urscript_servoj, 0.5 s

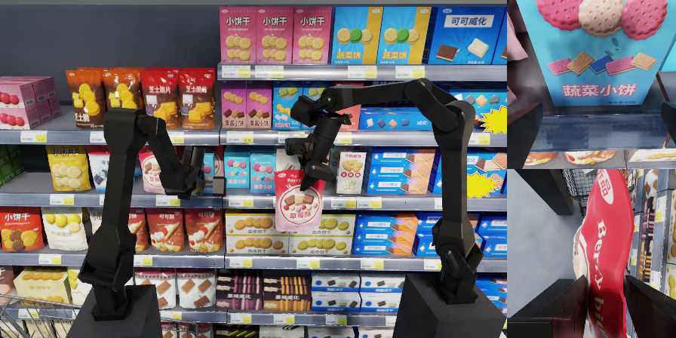R joints 42 102 89 -64 -15 -45, 251 -72 142, -2 33 -94, 100 -2 -2, 21. L joints -22 114 49 33 -13 -8, 468 219 35, 86 -9 -51, -10 -99 0, 86. Camera -554 105 538, 92 -5 -39, -6 -100 0
servoj([0.7396, 1.7874, 1.5472, -1.1093, -0.2630, -0.7806]) # right
rq_move(191) # right
servoj([-0.3779, 1.9900, 0.8633, 0.5773, -0.2347, -0.1390]) # left
rq_move(0) # left

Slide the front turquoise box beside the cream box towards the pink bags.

rq_move(218) # right
servoj([-0.4295, 2.0098, 0.9230, 0.5134, -0.2641, -0.1673]) # left
rq_move(1) # left
